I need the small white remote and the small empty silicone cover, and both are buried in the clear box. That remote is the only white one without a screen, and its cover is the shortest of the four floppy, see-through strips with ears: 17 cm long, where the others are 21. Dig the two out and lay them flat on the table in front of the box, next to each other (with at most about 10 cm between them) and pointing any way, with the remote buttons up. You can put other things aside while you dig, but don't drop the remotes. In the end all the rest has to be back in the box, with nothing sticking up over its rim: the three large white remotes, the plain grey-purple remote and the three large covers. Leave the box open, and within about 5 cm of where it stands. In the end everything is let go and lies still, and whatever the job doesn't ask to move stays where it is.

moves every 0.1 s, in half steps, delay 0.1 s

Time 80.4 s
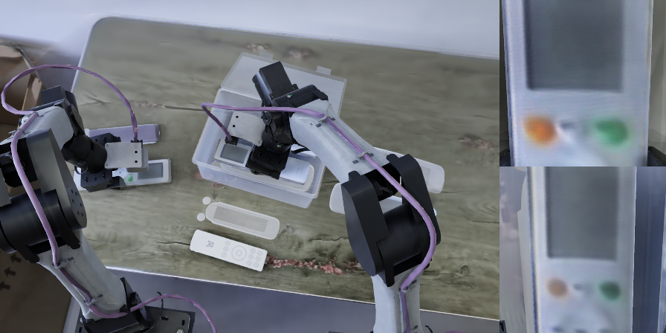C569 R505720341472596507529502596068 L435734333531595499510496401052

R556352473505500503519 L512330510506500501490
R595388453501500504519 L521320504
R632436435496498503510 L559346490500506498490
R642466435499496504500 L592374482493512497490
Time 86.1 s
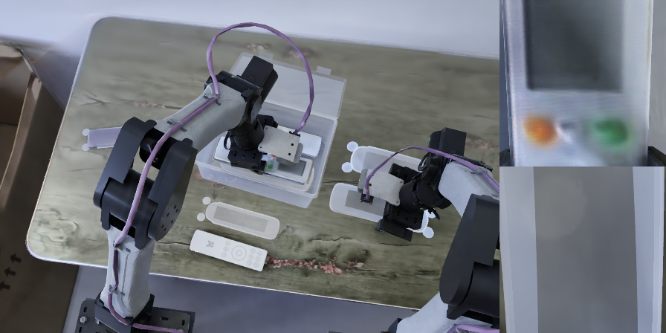C569 R568736316471595509530500596068 L508728339529595490471499404054

R500502498498500500477 L500500500500500500513
R500502498498500500488
R500502498498500500488
R500502498498500500488
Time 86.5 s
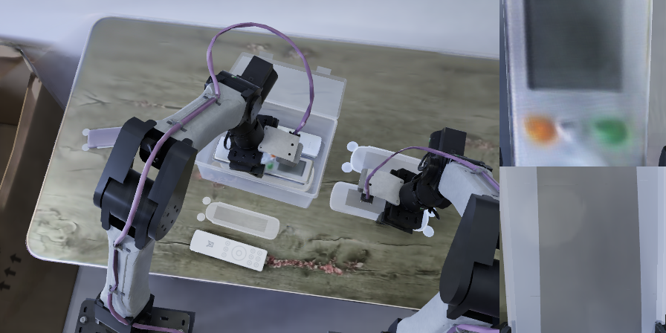C569 R568736316471595509530500595058 L508728339529595490471499404067

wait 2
L500474500
L500450500
R498480498 L500404502
R498458498 L501362506
R494414501 L477340507506498497500
R493372505 L448338504504494497500
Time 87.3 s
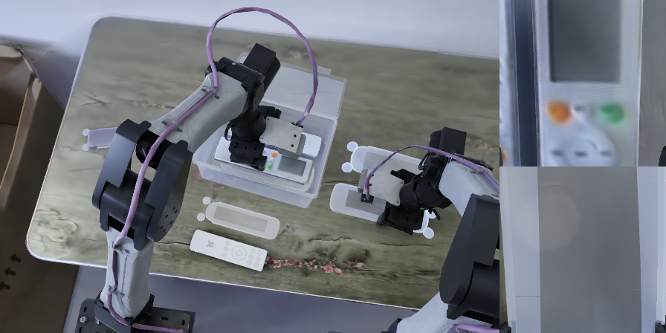C569 R568734315471595506530503595058 L509714341529595491471500404067

R490336510 L396384502502488498500
R488326502 L362428505500482498500
R474334491 L346462504499482496500
R460342485493500503490 L348478505501484496500
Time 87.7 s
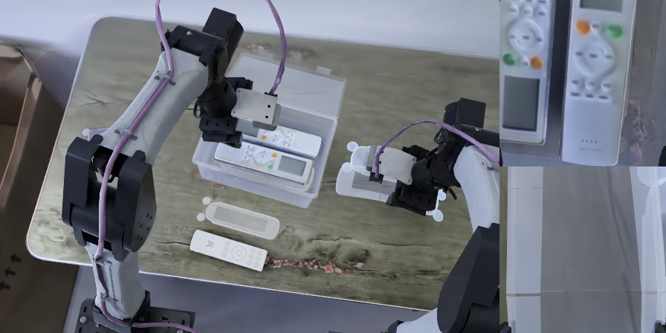C569 R568713321472595511530497595058 L493701345531595496482502402067

R420380495493500503490 L357480510505488493500
R389412507494502503490 L362478513509490492500
R367452518494504501490 L364474514511490492500
R366474532496508501490 L364474514511490492500
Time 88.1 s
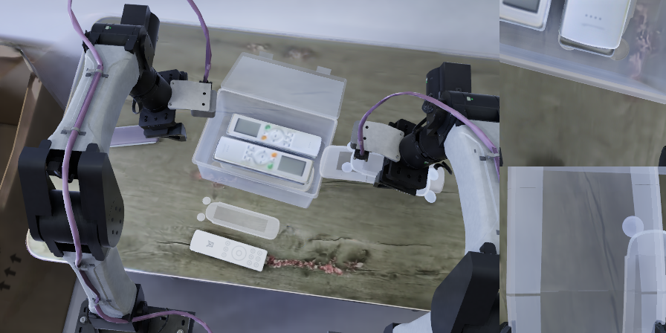C569 R552697323472596508525500597058 L464701349534594501499502400067

R371488548498512502490 L366474514511490492500
R375494557500514502490 L365474518511490492500
R372492564507514503490 L366480522509490492500
R369486568509512502490 L368488522507490493500
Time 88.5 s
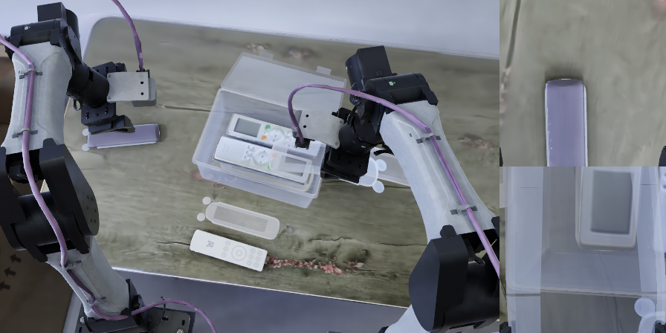C569 R530699329473596503525504597058 L439698353536593511512507401067

R377484567511512504490 L381490517505492493500
R384484563509510504490 L392488513505494493500
R416484549507510503490 L426488506503498493500
R436482539507508503490 L451490501500500492500
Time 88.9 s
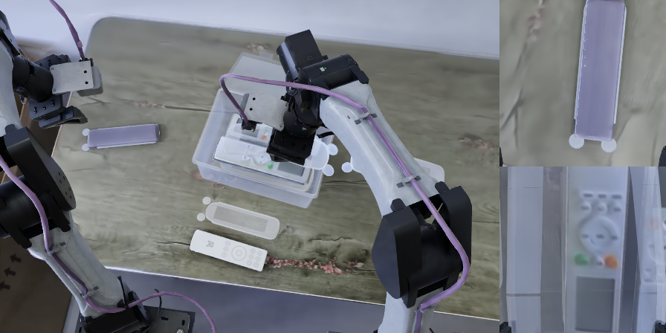C569 R510700338473596505526502596058 L418698357536592517521510403067

R469480520507508503490 L483490495499504494500
R488478511505506503490 L499490494499504494500
R495476507505504503490 L509490492499506496500
R495476507507502503490 L507492495499504496500
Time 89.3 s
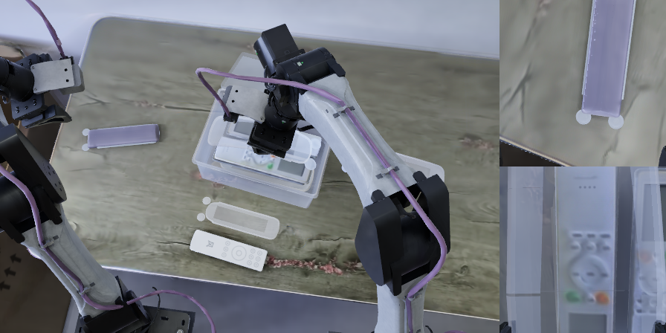C569 R506701340473596505529503596058 L415698357537591517522509403067

R496476509507502505490 L506492497
R494476509507500505490 L506492497
R494476509507500505490 L506492499
R495480507507500503490 L504496499
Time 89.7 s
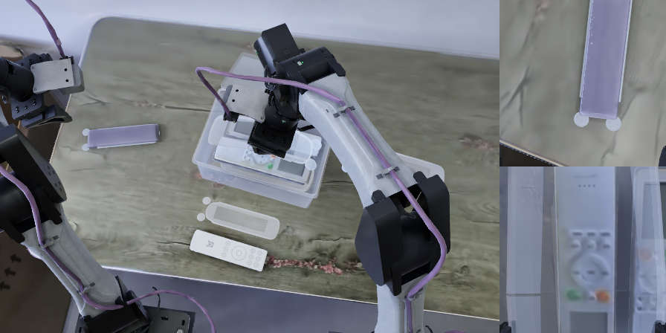C569 R506700340473596506530502595058 L416697356538591517521509403067

R498486502
R498490500
R500490500
R498490500
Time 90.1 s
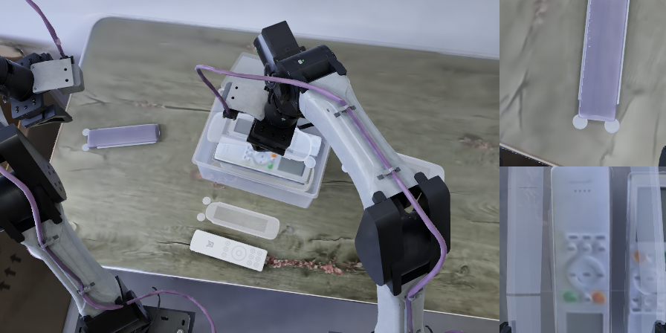C569 R506699341473596507530502595058 L416697356539591516521509403067

R498490500
R500490500
R500492500
R500496500
hold
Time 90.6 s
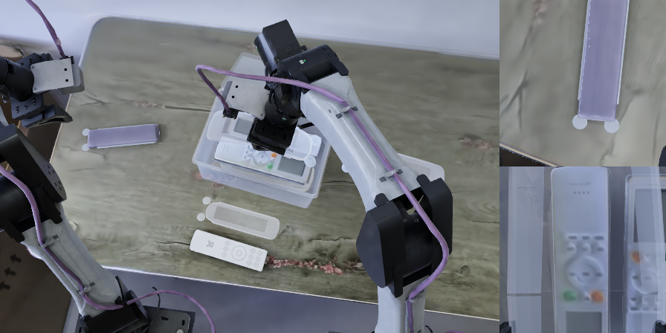C569 R506697341472596508530500595058 L416697356539591516521509403067

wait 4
R500504500
R500504498
R500504498
R500504498
R502504500
R502504500
R502528498 L511520502498502502500
R502550498 L521538504497504505500
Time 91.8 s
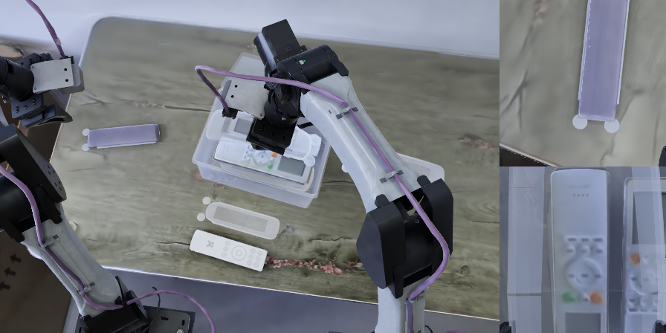C569 R506698341472596509530500595058 L416697356539591517520509403067

R501586496 L542574506491508508500
R498602502 L554596508488510513500
R496598509 L555608512487512517500
R491588518507500505490 L550614515488510521500
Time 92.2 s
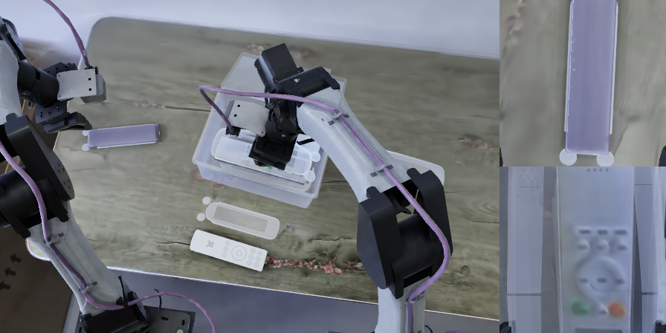C569 R508714337474597504530504595058 L426710357539592507513503401067

R488568523509500506490 L535612513492506520500
R490562520507500505490 L524610510493502516500
R492550512 L505592505498498513500
R495538507 L495580505502496510500
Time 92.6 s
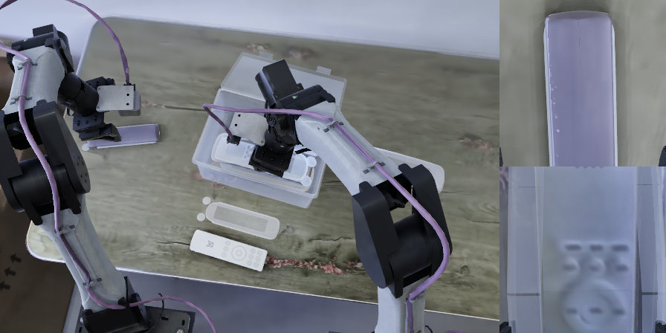C569 R507721339472596509530500595058 L434726358534594501507498400067

R497528505 L487564498502496508500
R498524500 L489554496502496508500
R499526496494500499490 L491536496501496506500
R501526494493500497490 L491524494499496506500
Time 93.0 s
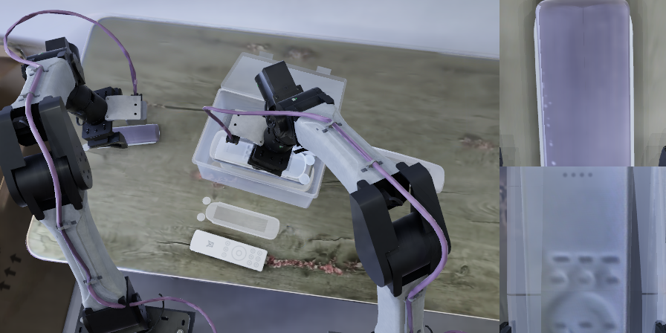C569 R506722341471595511530498595058 L434734358533594502508500400067

R501522494493500497490 L491514496499498506500
R501514496 L492512491497498505500
R500504498 L494512489497498505500
L494512489495498505500
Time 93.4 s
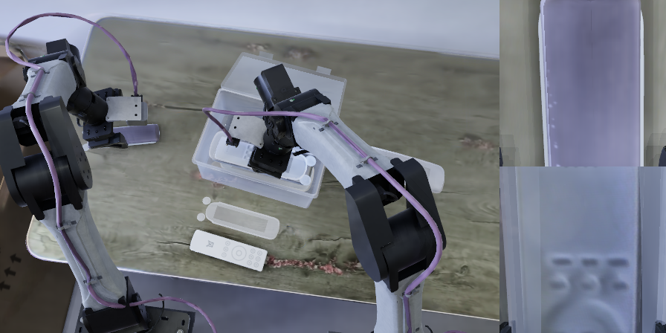C569 R506725340472596508530500595058 L434734359532595504508501400067

L494510489
L495506495
L497504494
L499502496
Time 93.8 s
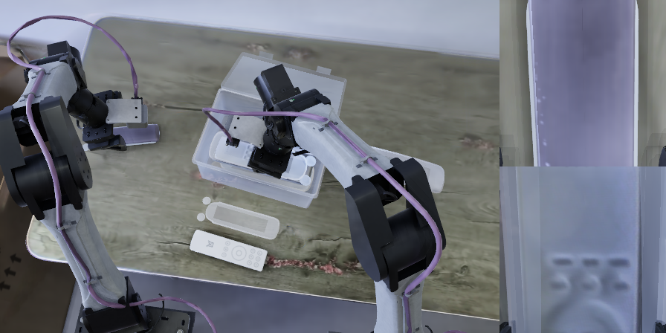C569 R506725340472596508530500595058 L433735357530595502509500400067

hold
hold
hold
hold
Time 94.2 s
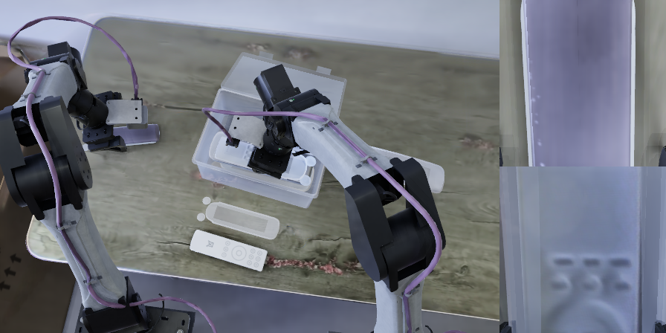C569 R506725340472596508530501595057 L433735357530595502509499400067

hold
R498498500500500502518 L500502500500500498461
R500498500500500502518 L500506500500500498461
R500500500500500502513 L500506500500500498479
